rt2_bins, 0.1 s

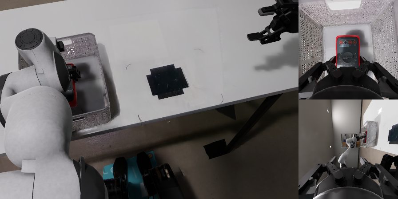R 630 -384 372, 1 100 0, 0 0 -100, 85. L 759 218 94, 27 0 -96, -1 -100 0, 81. Camera 148 20 901, 50 -11 -86, -21 -98 0

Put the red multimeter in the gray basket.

0 128 128 128 128 128 128 0 128 128 120 129 127 128 130
